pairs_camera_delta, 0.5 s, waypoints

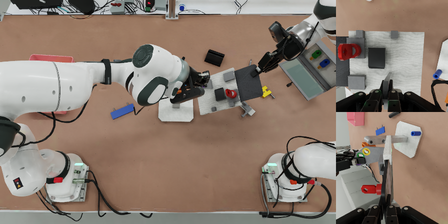R 340 -149 788, -68 59 43, 60 11 80, 8. L 145 -111 816, 61 12 78, -78 26 57, 8. Camera 1036, 0 -36 -93

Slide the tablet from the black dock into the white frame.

R: position x=-32 y=+5 z=+18 rotation rx=-0.5 ry=-1.7 rz=-0.7 grip=-7 | L: position x=+7 y=-3 z=-11 rotation rx=+0.3 ry=+1.0 rz=+0.0 grip=-8
